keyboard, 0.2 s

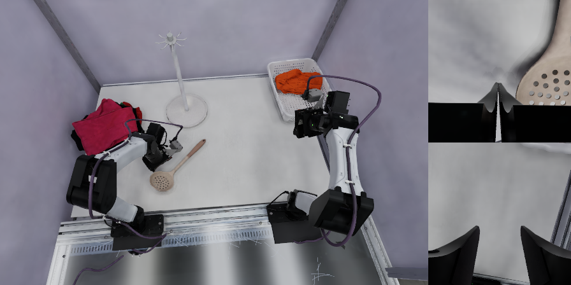R 327 733 458, -17 78 60, 97 1 25, 50. L -272 903 372, 1 99 11, 63 8 -77, 0. Camera 932, -1 87 48, 100 1 0

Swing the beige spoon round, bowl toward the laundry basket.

L> d4 f2 s6
